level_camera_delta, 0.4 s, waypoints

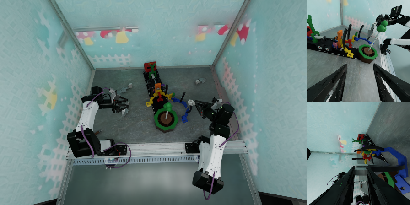R 255 711 381, -53 27 80, 31 94 -11, 25. L -184 729 394, 92 33 22, 31 -27 -91, 57. Camera 953, -1 88 48, 100 1 0

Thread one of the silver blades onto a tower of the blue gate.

R499502499499499501475 L500500500500500500501
